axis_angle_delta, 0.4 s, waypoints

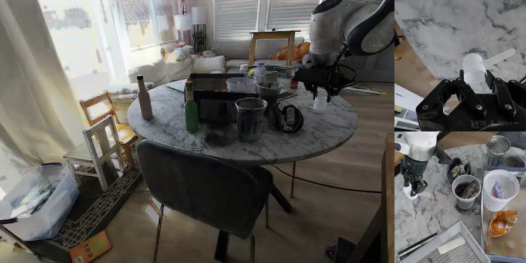R 376 -293 61, -10 -42 -90, 98 -18 -2, 47. Camera 275 576 338, 58 -65 -49, -76 -65 -5

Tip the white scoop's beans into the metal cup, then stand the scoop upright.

position: 0.9 -0.3 -1.4; rotation: -0.60 -0.63 0.49 1.6; gripper: 0.6
